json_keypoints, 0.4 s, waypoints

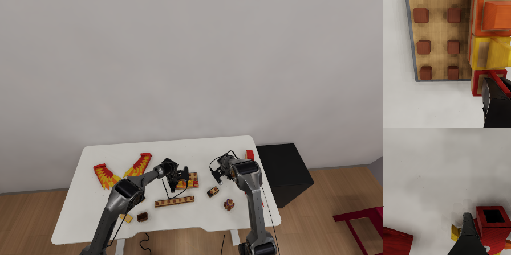R 402 -301 28, 10 -23 -97, 90 44 -1, 47. L 356 24 63, 0 1 -100, -100 0 0, 5. Camera -61 -56 1073, 63 -4 -77, -8 -100 -1
{"right": {"points": [389.8, -272.9, 143.8, 372.1, -315.7, 28.1, 432.5, -286.0, 27.5]}, "left": {"points": [355.8, 23.0, 182.6, 342.9, 23.8, 62.6, 368.1, 23.8, 62.5]}}

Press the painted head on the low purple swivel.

{"right": {"points": [391.0, -277.2, 132.6, 374.1, -320.4, 16.9, 435.2, -291.0, 16.9]}, "left": {"points": [357.2, 21.8, 181.3, 347.7, 21.7, 61.2, 367.7, 21.8, 61.3]}}
